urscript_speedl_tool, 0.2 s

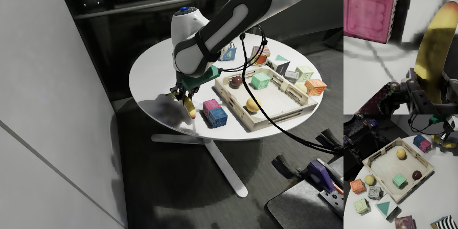R 25 499 555, 0 100 1, -87 0 -49, 33. Camera 547, -5 72 69, 100 7 0

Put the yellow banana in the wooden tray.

speedl(in_tool([0.070, -0.188, -0.140, 0.00, 0.00, -0.15]), a=5)
rq_move(254)
